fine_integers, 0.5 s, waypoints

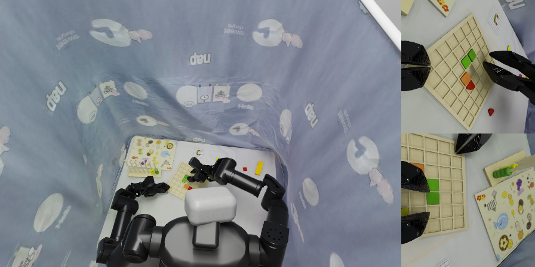R 446 111 49, 24 54 -81, 91 -41 0, 34. L 367 239 15, 34 -72 -61, -91 -42 -1, 0. Camera -95 15 1438, 52 3 -85, 8 -100 1
44629,11064,4899,-22713,-14586,-7410,3353,36741,23897,1451,20753,-13261,10315,0

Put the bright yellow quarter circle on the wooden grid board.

57821,-5114,4106,-25887,-13791,-4770,3764,36519,24084,967,20883,-13176,10182,0
